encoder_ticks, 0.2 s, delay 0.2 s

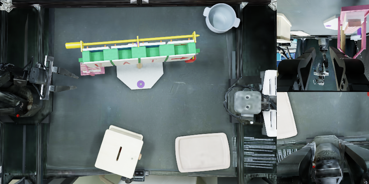R joints 2 -43 22 0 96 3, -5 -295 308, 0 23 -97, 100 -1 0, 37. L joints 67 -35 76 99 -62 -54, 70 237 138, -11 -90 -42, 99 -11 -2, 27. Camera 4 -9 862, 4 1 -100, 0 -100 -1
2067,1560,2298,2047,3141,2086,37,2805,1654,2915,3170,1346,1433,27

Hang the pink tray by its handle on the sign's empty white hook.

2067,1560,2298,2047,3141,2086,38,2561,1608,2868,3197,1384,1315,28
